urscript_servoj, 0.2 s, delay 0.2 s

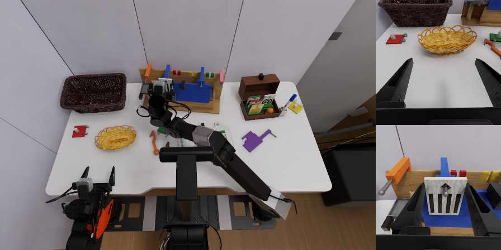R joints 56 146 -125 -25 -62 -2, 465 88 212, 100 -10 1, -10 -100 0, 56. L joints 0 2 0 3 2 0, 129 334 96, 99 2 -14, 2 -100 1, 94. Camera -113 -1 855, 50 -1 -87, -1 -100 0
servoj([0.9851, 2.5543, -2.1807, -0.4293, -1.0780, -0.0432]) # right
rq_move(103) # right
servoj([-0.0023, 0.0289, -0.0010, 0.0456, 0.0396, -0.0014]) # left
rq_move(0) # left

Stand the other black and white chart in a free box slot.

servoj([1.0237, 2.4857, -2.0201, -0.5292, -1.1160, -0.0477]) # right
rq_move(214) # right
